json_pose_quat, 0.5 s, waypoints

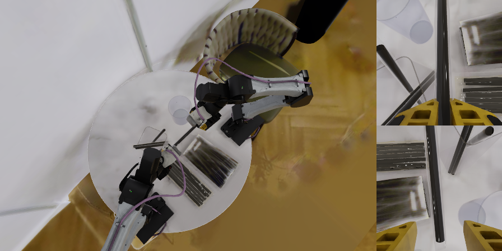R 99 -113 230, 10 60 -80, 99 -5 9, 43. L 95 71 216, 18 -58 -79, -97 1 -22, 8. Camera -45 82 1112, 18 -17 -97, -70 -71 0
{"right": {"position": [0.099, -0.113, 0.230], "rotation": [0.187, -0.677, -0.662, -0.260], "gripper": 0.043}, "left": {"position": [0.095, 0.071, 0.216], "rotation": [0.140, 0.643, -0.695, 0.290], "gripper": 0.008}}

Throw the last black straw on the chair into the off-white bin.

{"right": {"position": [0.132, -0.173, 0.269], "rotation": [0.150, -0.788, -0.542, -0.250], "gripper": 0.060}, "left": {"position": [0.094, 0.094, 0.263], "rotation": [0.001, 0.722, -0.609, 0.329], "gripper": 0.004}}
